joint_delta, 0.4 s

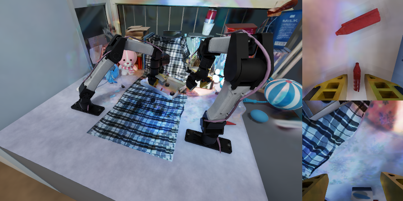R joints 19 80 64 -66 -4 -26, 242 -245 123, 11 11 -99, 70 -71 0, 69. L joints -41 137 116 -69 0 70, 348 35 19, 0 1 -100, -93 36 0, 22. Camera -417 -215 532, 73 26 -63, 33 -94 -1

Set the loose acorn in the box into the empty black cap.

R500500500500501500501 L500492539453500499501
